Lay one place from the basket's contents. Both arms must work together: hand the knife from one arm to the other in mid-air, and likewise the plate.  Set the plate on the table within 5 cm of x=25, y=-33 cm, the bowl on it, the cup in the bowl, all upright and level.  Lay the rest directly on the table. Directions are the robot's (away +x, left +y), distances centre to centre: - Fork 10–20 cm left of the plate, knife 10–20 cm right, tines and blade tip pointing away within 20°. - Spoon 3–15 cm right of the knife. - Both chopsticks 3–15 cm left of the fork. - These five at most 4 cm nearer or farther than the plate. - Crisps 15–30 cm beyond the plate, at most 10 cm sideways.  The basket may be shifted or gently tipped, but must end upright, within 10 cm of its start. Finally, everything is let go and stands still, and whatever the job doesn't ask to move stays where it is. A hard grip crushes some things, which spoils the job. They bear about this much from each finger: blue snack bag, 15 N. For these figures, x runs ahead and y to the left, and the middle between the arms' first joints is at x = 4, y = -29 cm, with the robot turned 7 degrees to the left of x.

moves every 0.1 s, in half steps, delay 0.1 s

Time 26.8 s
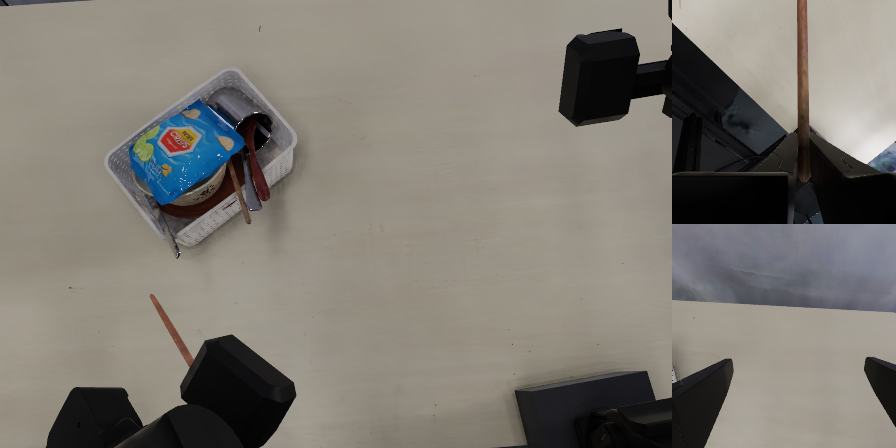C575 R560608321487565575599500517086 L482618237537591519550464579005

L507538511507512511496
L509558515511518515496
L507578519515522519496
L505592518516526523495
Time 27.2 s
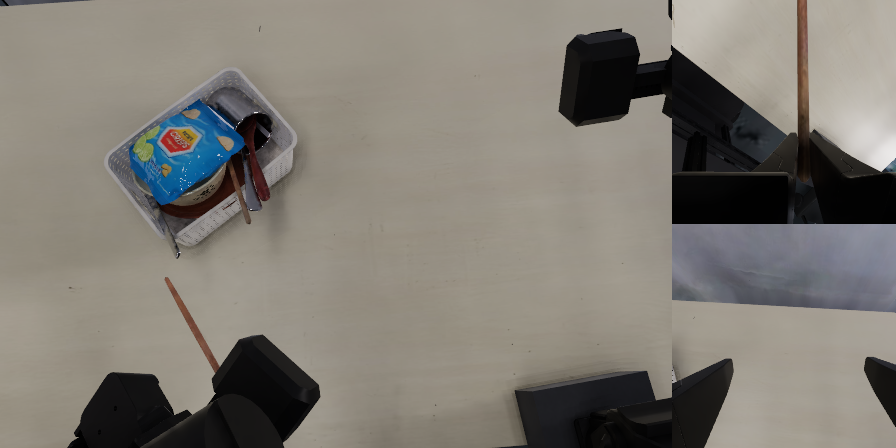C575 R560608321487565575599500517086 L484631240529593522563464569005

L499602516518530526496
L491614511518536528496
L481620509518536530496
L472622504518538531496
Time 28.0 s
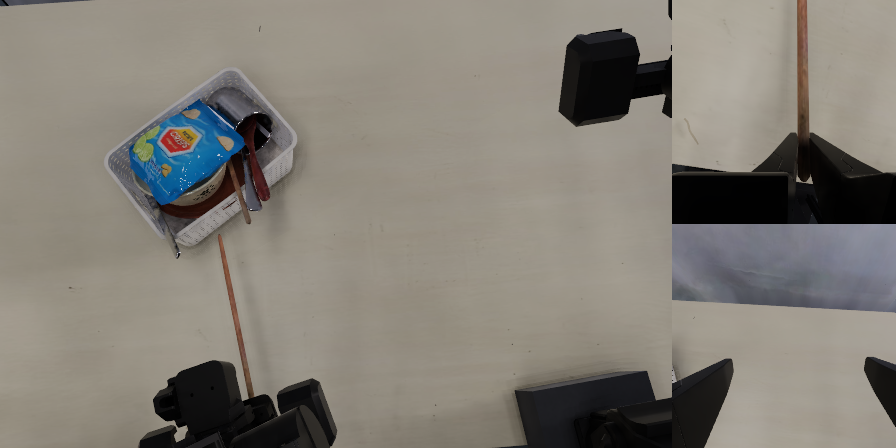C575 R560608321487565575599500517086 L473673241506594533596486524005

L448578492510528525496
L454562492506524521496
L464542495505518514496
L476526496503510508496
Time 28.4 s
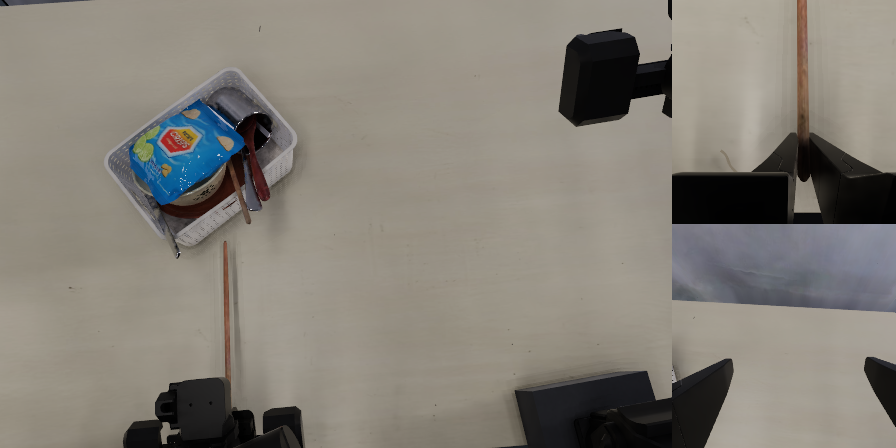C575 R560608321487565575599500517086 L464686239499593537600499507005

L492508499
hold
hold
hold
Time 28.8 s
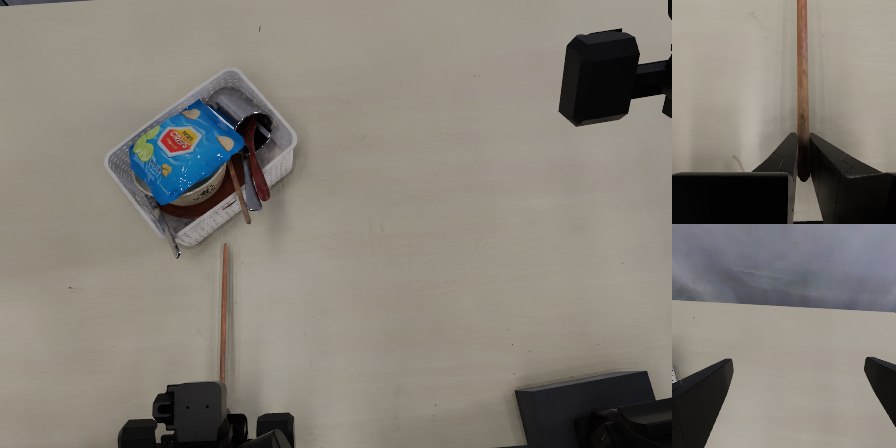C575 R560608321487565575599500517086 L463687239498592538600500504005

hold
L502512500
L502524500
L498532498
L500526498
L498514500
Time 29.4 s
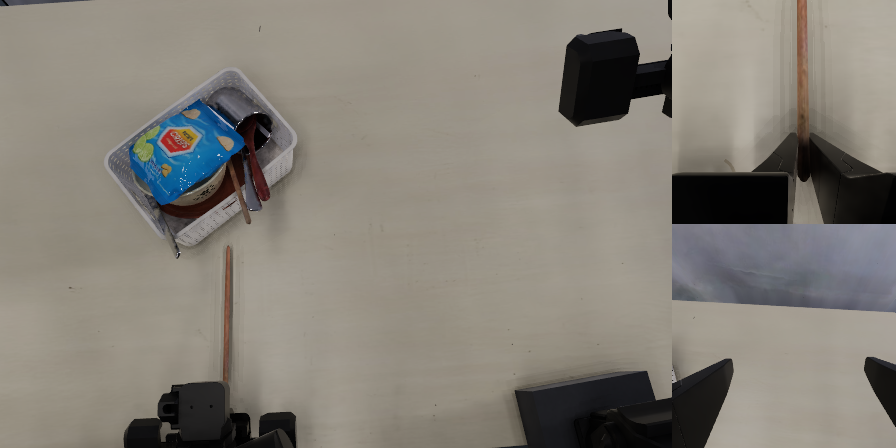C575 R560608321487565575599500517086 L463692239499592538600499505005

hold
L498500500500500502520
L498500498500500502520
L500500498500500502518
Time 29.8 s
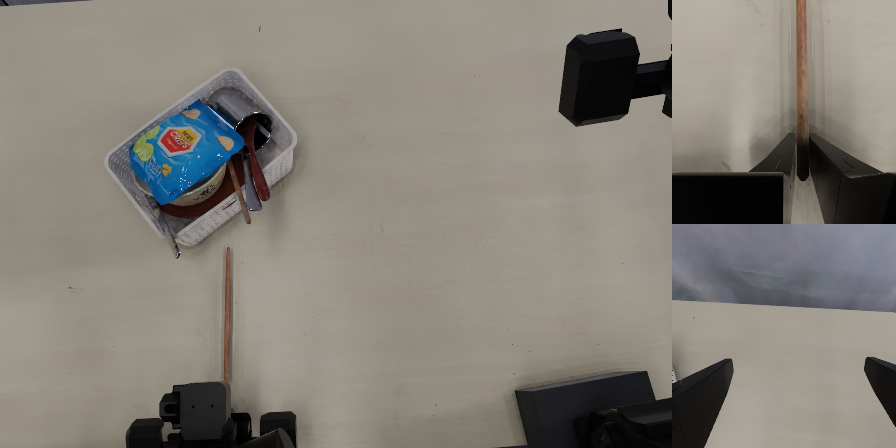C575 R560608321487565575599500517086 L463692239498592538600500505026

L500502500
hold
hold
L498476496
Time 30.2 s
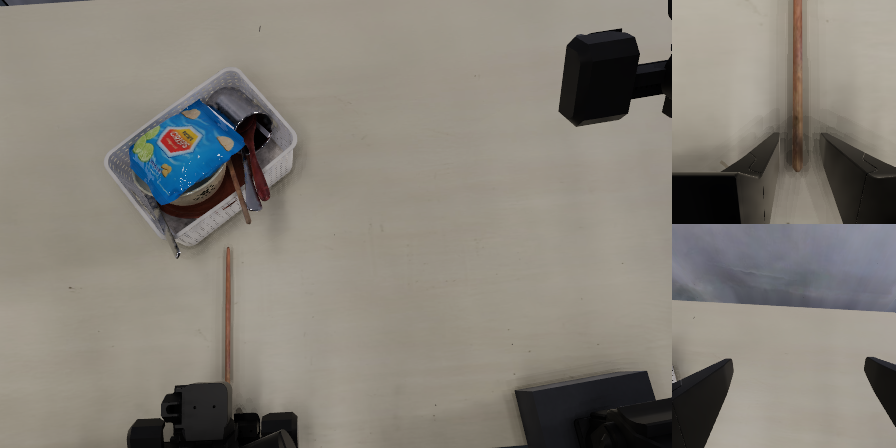C575 R560608321487565575599500517086 L463692239498592538600500505026

L499452490
L491432507494494496500
L478428526491488491500
L472436546489482489500
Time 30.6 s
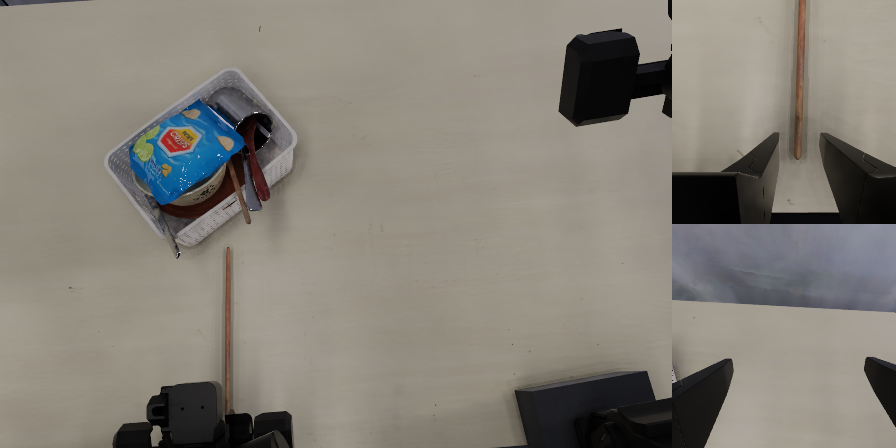C575 R560608321487565575599500517086 L460679242499594535599497511026

L470448552489482489500
L469450558487480487500
L469448560485480487500
L471452556487482487500
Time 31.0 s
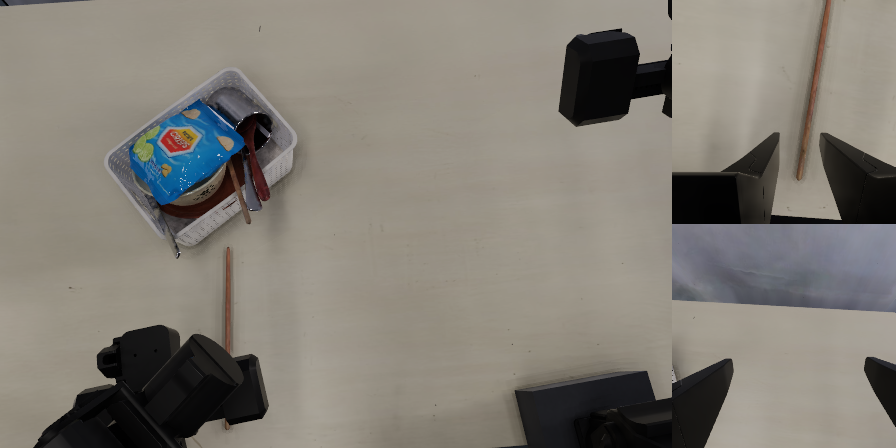C575 R560608321487565575599500517086 L454669254503597526596490526026

L472458550489484489500
L484476527493490493500
L495492508
hold
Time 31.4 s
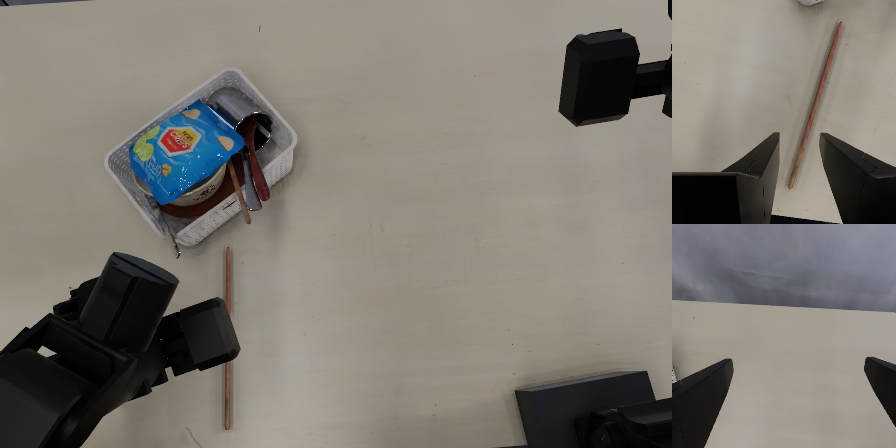C575 R560608321487565575599500517086 L451665258506597522594487532026

hold
hold
L503498508498494496500
L505490535491478481500
L505480569487460465500
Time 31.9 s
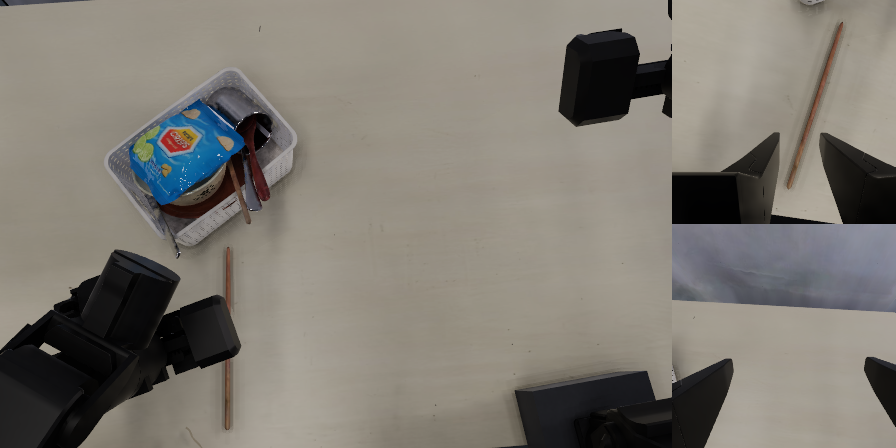C575 R560608321487565575599500517086 L452664261508598520591485538026

L498470596486448451500
L486468605488446449500
L474472596492452455500
L479482567494468469500
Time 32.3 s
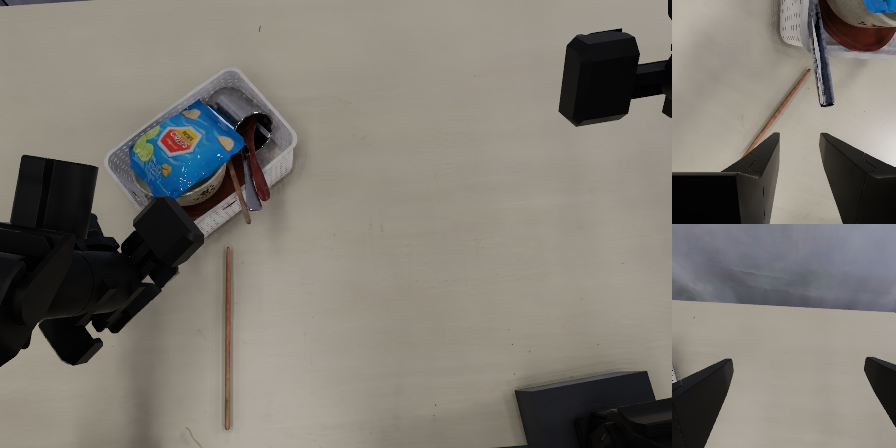C575 R560608321487565575599500517086 L449659280533592520563463569026

L490492529497486486500
L498498506
hold
hold
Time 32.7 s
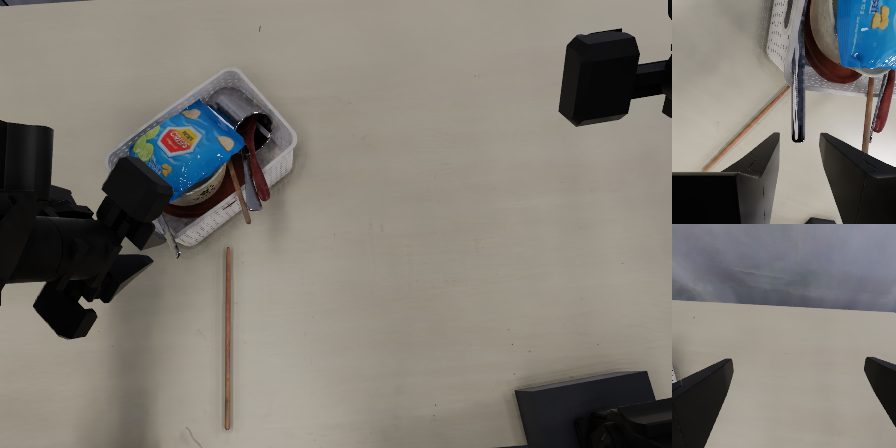C575 R560608321487565575599500517086 L448658284537591521556461573026

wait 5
L506510502
L512520505
L511528507
L511528509
L508520505
